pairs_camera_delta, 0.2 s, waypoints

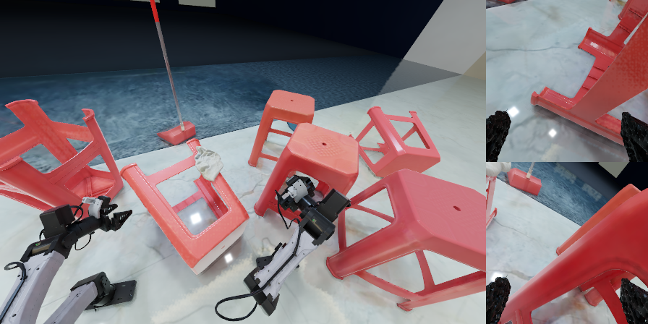R 173 90 622, -40 -49 77, 78 -63 -1, 94. L -524 206 681, 35 -22 91, 93 18 -32, 94. Camera 879, 8 -69 -72

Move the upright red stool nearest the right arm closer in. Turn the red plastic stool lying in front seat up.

R: position x=+24 y=-20 z=-23 rotation rx=+16.3 ry=+16.5 rz=-12.2 | L: position x=+38 y=-8 z=-6 rotation rx=+16.9 ry=+9.8 rz=+10.9
